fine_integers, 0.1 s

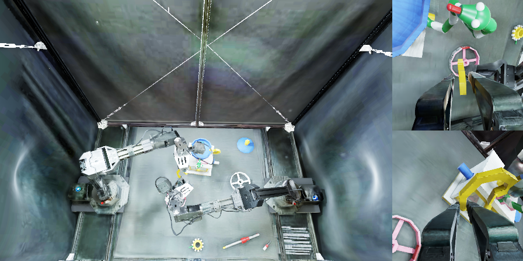R 53 87 152, 84 0 -54, 38 -70 60, 8. L 90 71 207, -33 -19 -92, -92 -17 37, 18. Camera -230 48 1236, 46 -3 -89, 0 -100 3
5258,8730,15183,22772,9484,12510,764,9042,7072,20698,21480,-17484,-2036,1848

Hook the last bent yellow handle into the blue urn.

5277,8731,15172,22790,9474,12510,0,9010,7110,20582,21479,-17477,-2069,0
